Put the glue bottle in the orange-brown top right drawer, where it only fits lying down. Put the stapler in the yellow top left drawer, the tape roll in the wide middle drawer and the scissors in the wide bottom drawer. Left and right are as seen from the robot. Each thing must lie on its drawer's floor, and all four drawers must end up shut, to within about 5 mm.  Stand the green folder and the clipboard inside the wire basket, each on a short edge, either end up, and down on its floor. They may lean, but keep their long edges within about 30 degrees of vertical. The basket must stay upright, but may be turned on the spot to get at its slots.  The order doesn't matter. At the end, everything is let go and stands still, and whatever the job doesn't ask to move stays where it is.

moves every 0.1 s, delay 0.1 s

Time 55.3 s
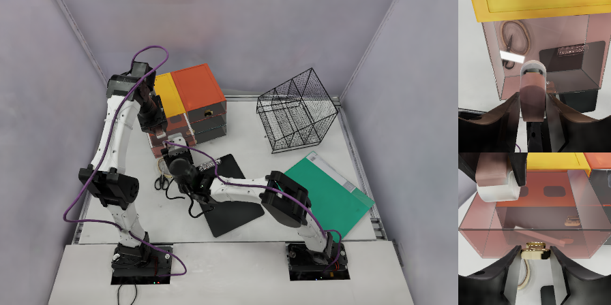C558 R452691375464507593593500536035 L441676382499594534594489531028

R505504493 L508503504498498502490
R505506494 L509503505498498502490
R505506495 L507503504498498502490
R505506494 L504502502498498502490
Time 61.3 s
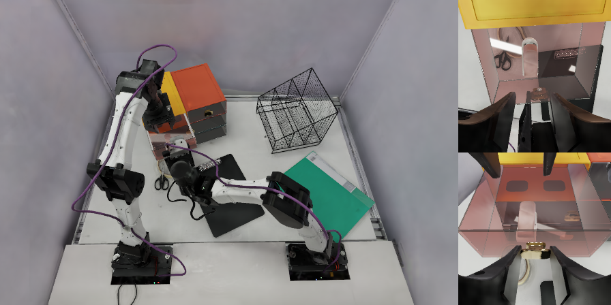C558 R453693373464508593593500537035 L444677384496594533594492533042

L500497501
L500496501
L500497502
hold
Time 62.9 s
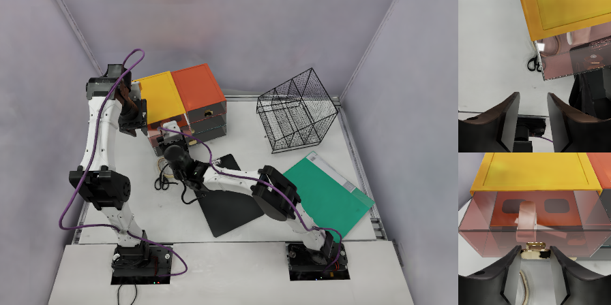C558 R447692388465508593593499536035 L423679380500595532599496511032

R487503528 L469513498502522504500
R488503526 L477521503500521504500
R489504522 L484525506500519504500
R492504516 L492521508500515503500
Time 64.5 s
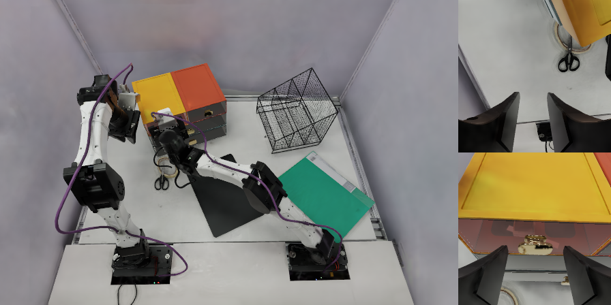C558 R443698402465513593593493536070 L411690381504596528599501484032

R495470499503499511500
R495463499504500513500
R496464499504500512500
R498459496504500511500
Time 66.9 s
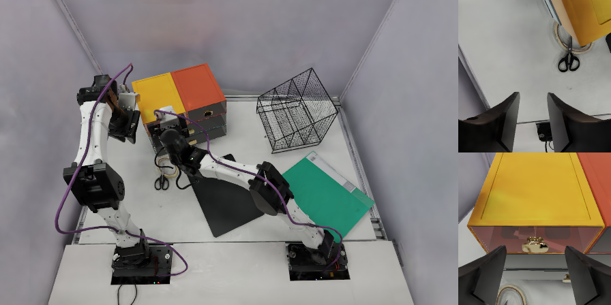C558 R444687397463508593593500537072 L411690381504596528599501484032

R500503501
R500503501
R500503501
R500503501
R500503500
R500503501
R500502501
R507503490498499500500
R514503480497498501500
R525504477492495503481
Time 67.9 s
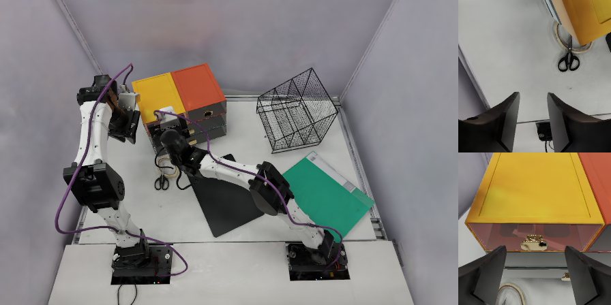C558 R444688397464509593593499537072 L411690381504596528599501484032

R528494478489492509481
R530489484485489514471
R533493489481486515484
R538504496478486513489 L512503497500505501500
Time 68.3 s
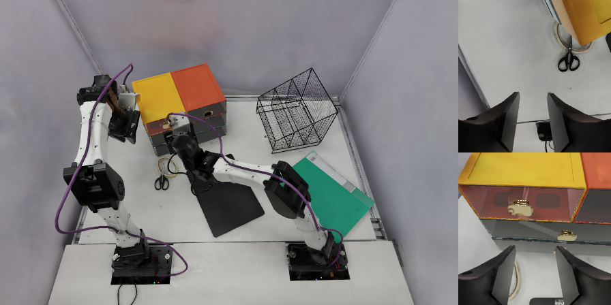C558 R455690388457520588590503543045 L411690381504596528599501484032

R539515496475484511500 L525506494500509501500
R531520491476484509500 L536511492501513502500
R524521486477483508500 L545510496503516503500
R518517485479484508500 L544509500504517503500
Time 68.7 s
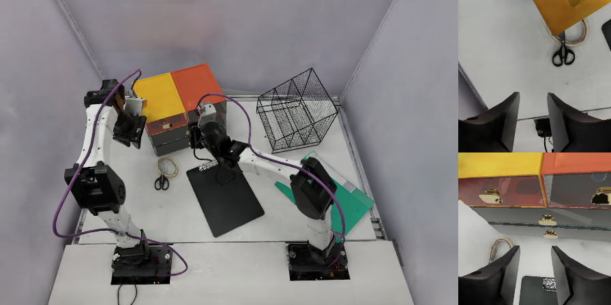C558 R470691390447531579585521549039 L417693377505597523598500478032

R518515485480485508500 L542510504505516503500
R521514487480486507500 L540514505504516503500
R522513487481486507500 L539516505503516503500
R523512487481486507500 L540516506503517503500
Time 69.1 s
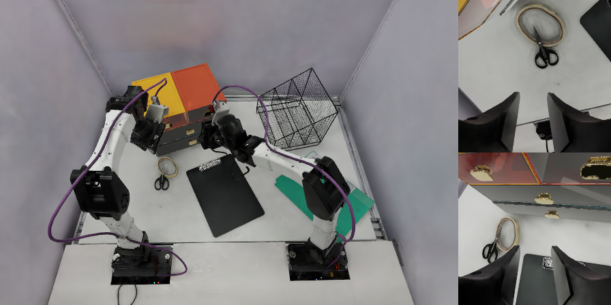C558 R478694388437541566577534553039 L431697375508597522593501462032

R523512486481486507500 L541517507503517503500
R522512485482486507500 L539518507503516504500
R523512485481486507500 L540522508501517504500
R524512484481486507500 L540526510500517504500
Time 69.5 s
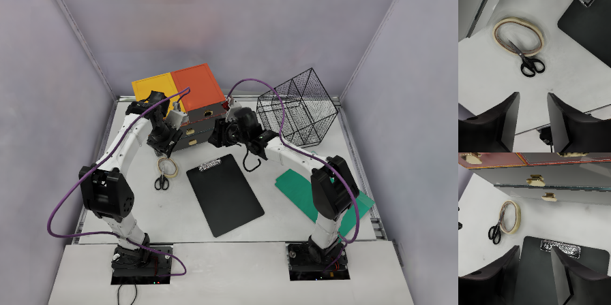C558 R486696388430546555572545554039 L442701374509597521586503449032

R523511484481486507500 L538529512499516504500
R525511483481485507500 L539533513497517505500
R525511482480485507500 L539534514497517505500
R524511483481485507500 L538531515498517504500
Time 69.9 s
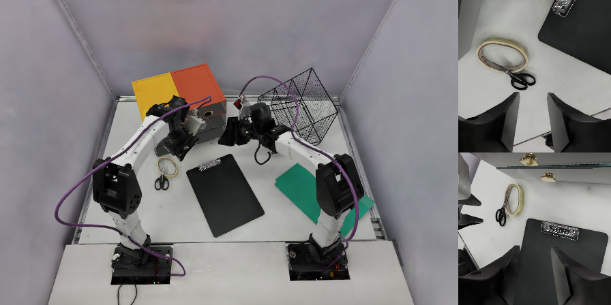C558 R497699386423549540563558551039 L455708374509598517575504434032

R525511484481484507500 L539528519499517503500
R524511486481484508500 L539526522499517503500
R522511488482484508500 L538525522499517503500
R523514489481484507500 L538529522497517504500
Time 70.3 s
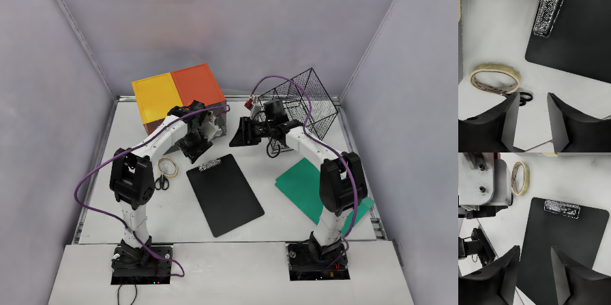C558 R506700384417550525555569547039 L466716378508599512564504424032

R523516487480484507500 L535531518495517504500
R522514487481485507500 L531529517495516504500
R516512487484488507500 L521523510495513504500
R515510486484488507500 L517519505494511503500
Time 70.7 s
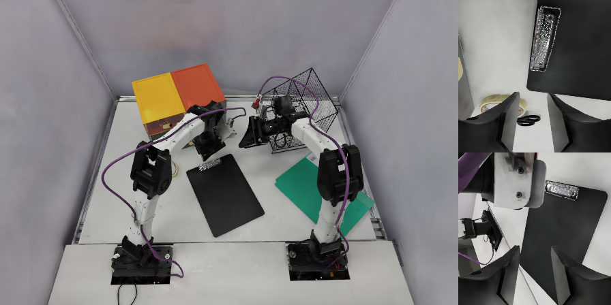C558 R514702383414549510549576543039 L476724384507599509553504415032

R513509487484489507500 L514516504494510503500
R514507490485490508500 L515515505495509502500
R514509490485492507500 L514517502494508502500
R512508489486493507500 L510518497494507502500
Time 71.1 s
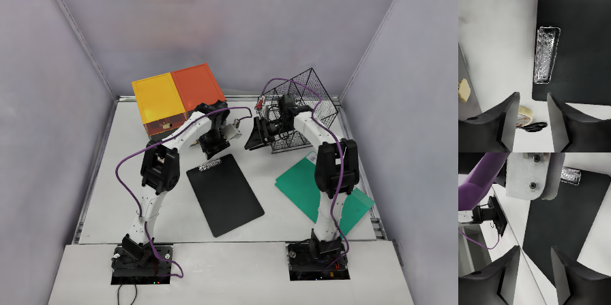C558 R519704382412548499544581540039 L480726388505600506547503412032

R509506491487493507500 L507517495495505502500
R507504492488494507500 L505516494496504501500
R506504493488495507500 L505516494497503501500
R503504493489497507500 L505518494497503501500
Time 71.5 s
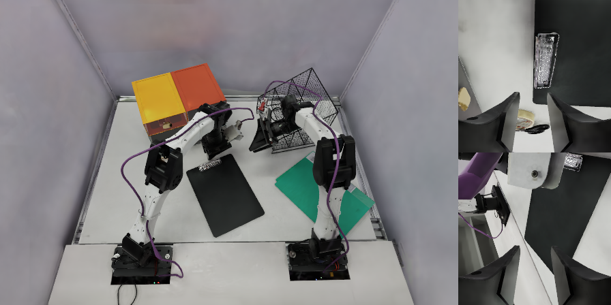C558 R523705380412547491541583537039 L480728388504600505545502411032

R501503495491498507500 L505520495497503501500
R499502497492499506500 L506516497498503500500
R498501499493500506500 L507514498498503500500
R498502500493500506500 L506513498498503500500
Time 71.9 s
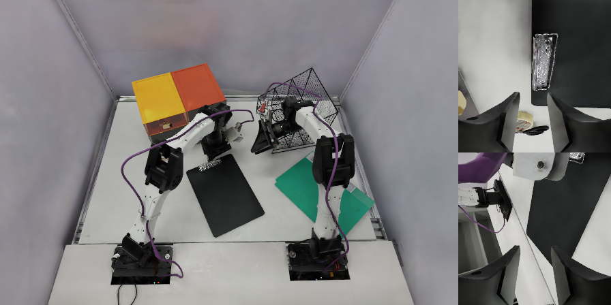C558 R524705379412546488539585536039 L480730388504600504545501411032

R497502500493500506500 L506513497498503500500
R498502501493500505500 L506513497498503500500
R498501500495500504500 L506513497498503500500
R499498500498500503500 L505512497497503500500
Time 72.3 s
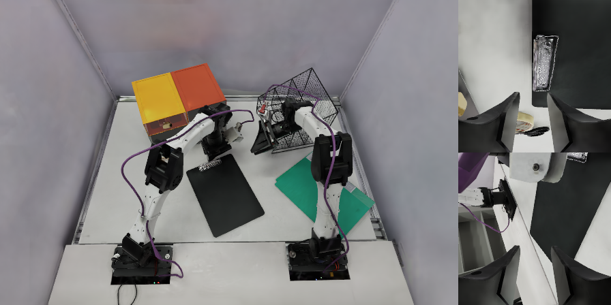C558 R524707379410542486536588532039 L481730388504600504544502410032

R499496499 L504510497497502500500
R499497499 L502507498
hold
L501496500
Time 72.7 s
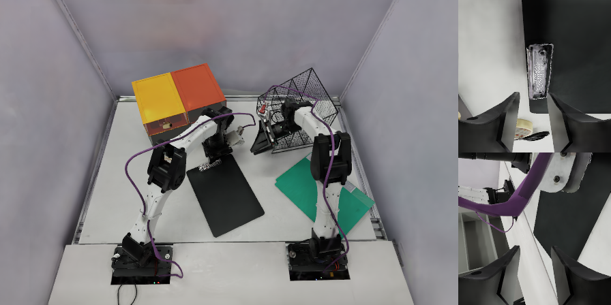C558 R523706379409540485534589531039 L481734387503600501542499409032

L501495501
L500495501
L500495501
L500495501
L500495501
L500495501
L500496501
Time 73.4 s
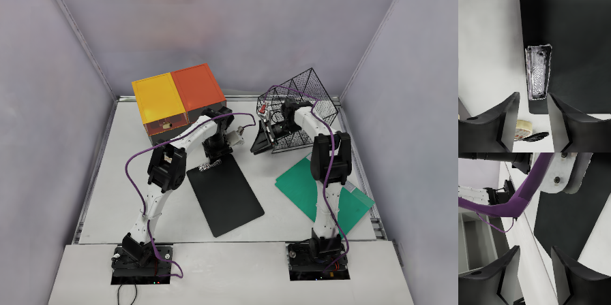C558 R523706379409540485534589530039 L482734387504600501542499409032

L499496500
L499497500
L499497500
L499497500
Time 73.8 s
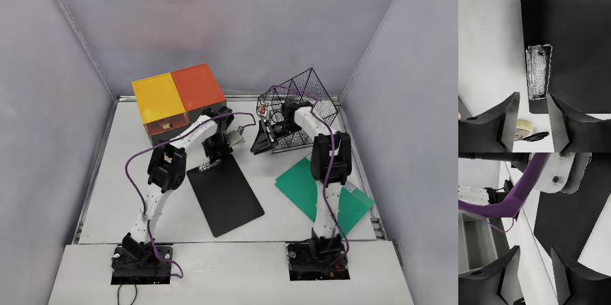C558 R523706379409540485534589530039 L482734387504600501542499409032

L500497501
L500498501
L500498501
hold
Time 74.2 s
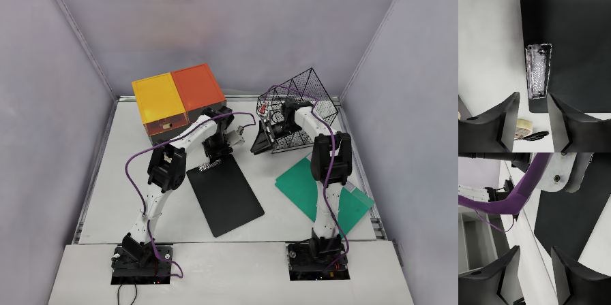C558 R523706379409540485534589531039 L482734387504600501542499409032

hold
R501502501
R501502501
R501502501
hold
L499505502
L498512503
L498517504
L498521504
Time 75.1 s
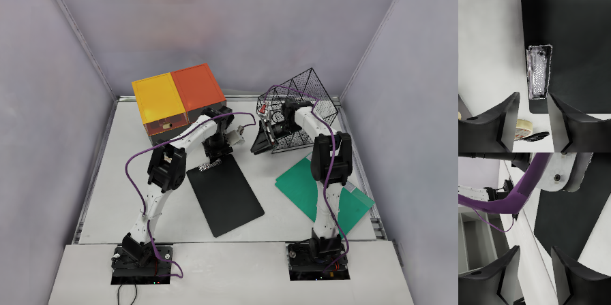C558 R523706379410540485534589531039 L482734387504600501542499409032

L498521502
L498522502
L497523500
L497523500
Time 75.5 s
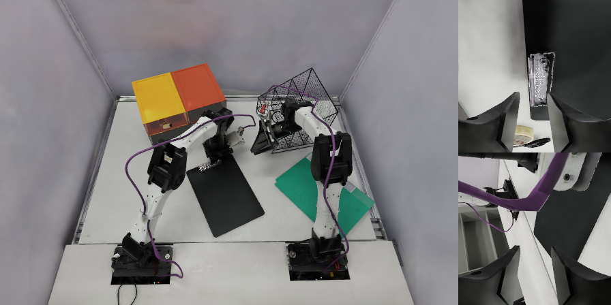C558 R523706379410540485534589531039 L482737388505600502542500409032

L497522500
L497522500
L497520500
L496519499
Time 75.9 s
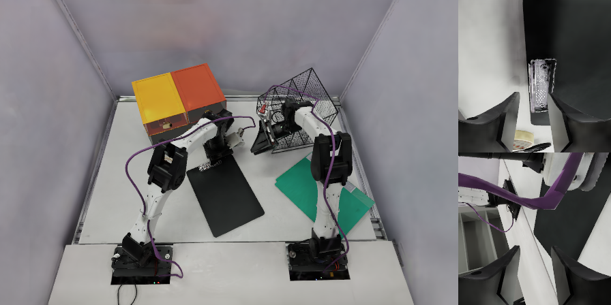C558 R523706379410540485534589531039 L483739388505600503542500409032

L496517499498500502485
L496517498498500502485
L496517497498500502489
L495517497497500502500
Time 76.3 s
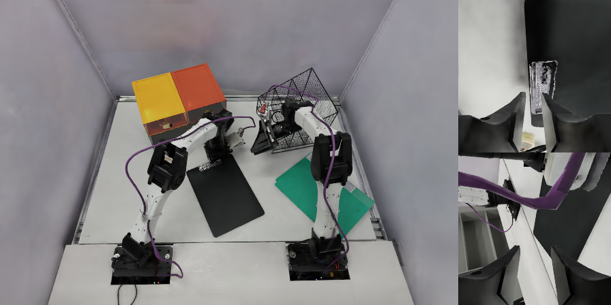C558 R523706379410540485534589531039 L483739388506600504542501409018

L495515497497500502500
L497512499
L498511499498500501482
L498508499499500501482
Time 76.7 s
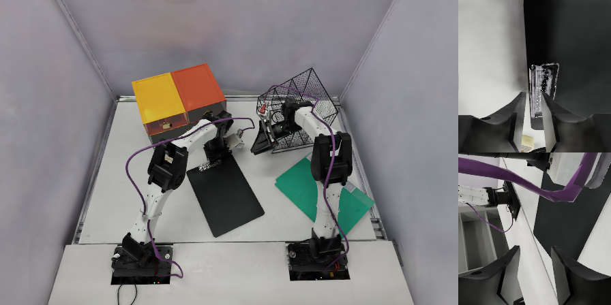C558 R523706379410540485534589531039 L482741388505600502542500409014

L499507500500500501490
L498507500500500501494
L498507500500500501494
L498507500500500501494
L499501500501500502494
L499495499
L500485500505502503494
L501475500508503503494
L502461500513504500494
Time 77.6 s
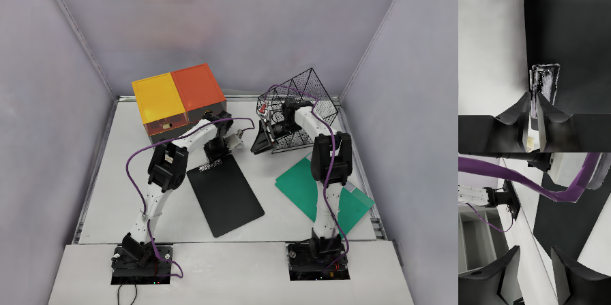C558 R523706379410540485534589531039 L482741388505600502542500409007

L501447501517506497494
L503443502518506496494
L508435508520507491494
L512436510520507487494
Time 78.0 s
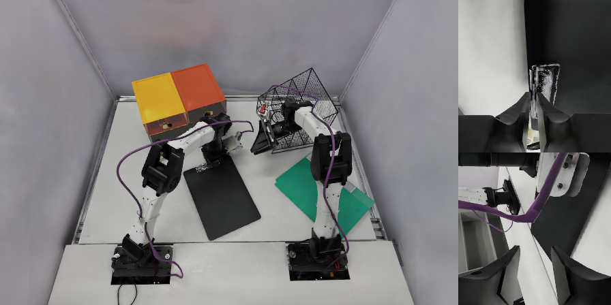C558 R523706379410540485534589531039 L480737385504600509539506408007

L512442508518507486494
L511452507515506488494
L513456508513506486494
L512459507512506485494
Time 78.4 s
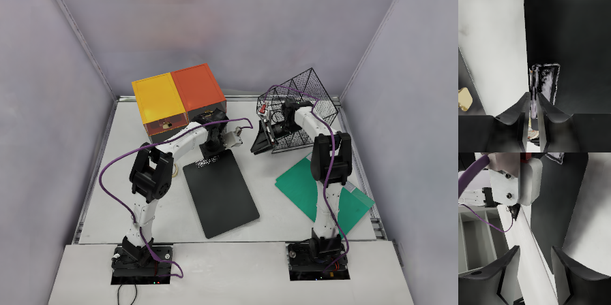C558 R523706379410540485534589531039 L480728386512597519536514408007

L512459507512506485494
L511457507512506485494
L511456509512505485494
R497500500 L511457509512505485494
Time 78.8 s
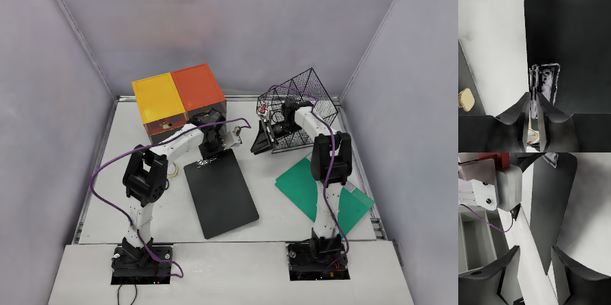C558 R523706379410540485534589531039 L481726385520596521533514407007

R495500501499499500500 L511457508512505484494
R494500501 L511459508511505485494
R495500501 L512460508510504487494
R496500498 L512463508510503489494
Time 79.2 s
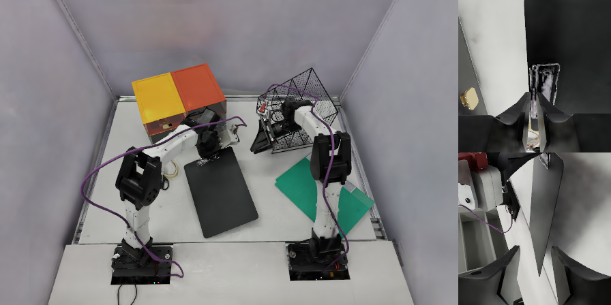C558 R523706380410540486534589532039 L481723385528593524532514406007

R497500497 L512466506509503491494
R497500498 L511466506508502492494
R497500497 L511466506508502492494
R497499497 L510468506508502493494
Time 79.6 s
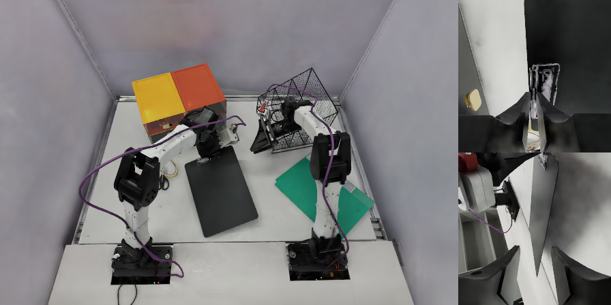C558 R523706380410540486534589531039 L482722386530592525531515406007

R497499498 L509474505506501494494
R498500498 L506483503503501496494
R498500498 L504494501
hold
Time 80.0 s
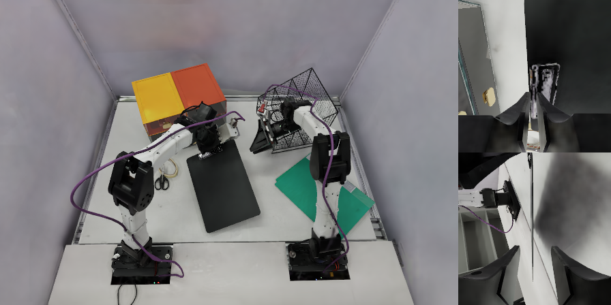C558 R522706380410540485534589531039 L484714388536588531531520407007

L500504498
L499505498
L498506498
L498506498
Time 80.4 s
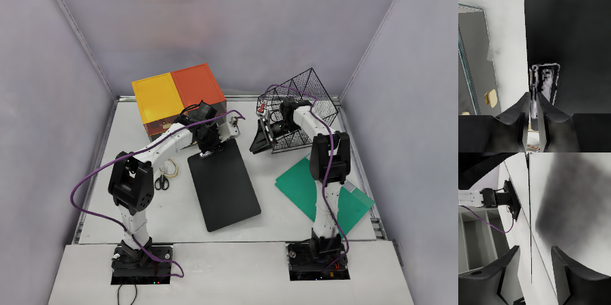C558 R522706380410540485534589530039 L484713388537587531531520407007

L498506498
L499506498
L499505499
L500505500
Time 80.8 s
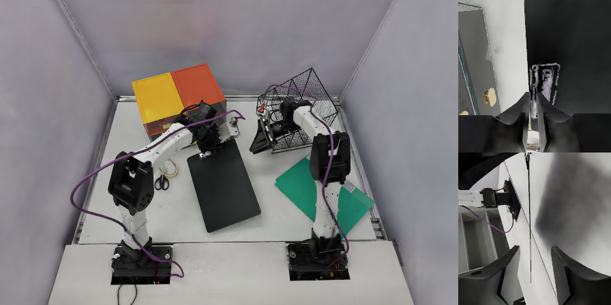C558 R522706380410540485534589530039 L484713388537588531531520407007

L500505500
L500504500
hold
hold
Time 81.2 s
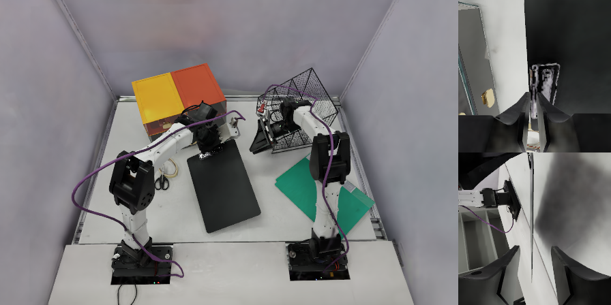C558 R522706380410540485534589530039 L484714387536588530531519407007

hold
R494502498499500500500
R489505497
R482507496499499499500
R478506498
R476505500502499500500
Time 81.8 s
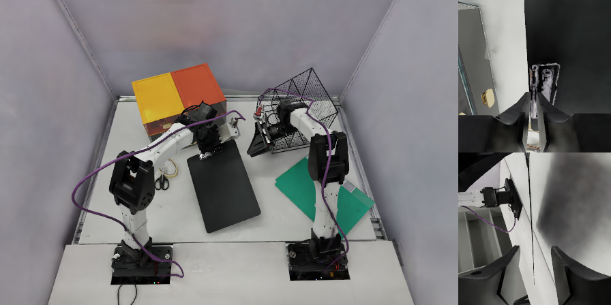C558 R519708378410540482535590527039 L484714387536588530531519407007

R476506501
R478505503503500500500
R481503504503500500500
R484501506504501500500
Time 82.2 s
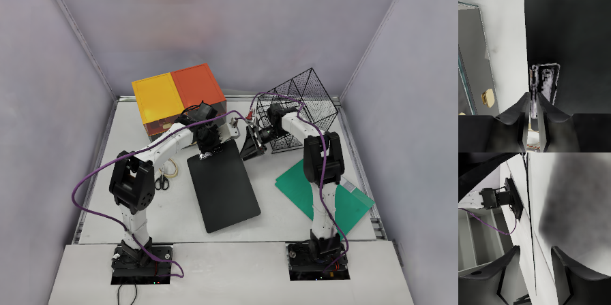C558 R512711375411540479535590526039 L484714387536588530531519407007

R490501506504501500500
R492502506503501500500
R493501506503501500500
R491502505503501500500
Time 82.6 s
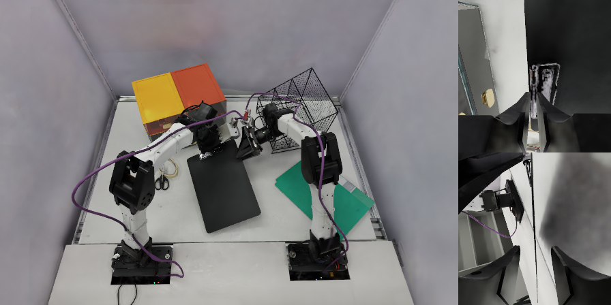C558 R508712375411540479534590526039 L484714387536588530531519407007

R492503504503500500500
R492504504503500500500
R492504504503500500500
R494504505503501500475
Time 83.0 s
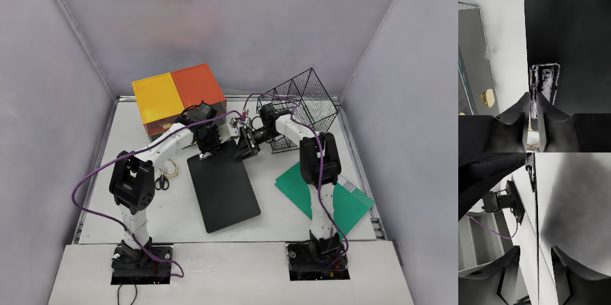C558 R506712375411540479534590526039 L484714387536588530531519407007

R496504505503501499475
R498504505503501499481
R499502506503501499500
R499502506504501500500
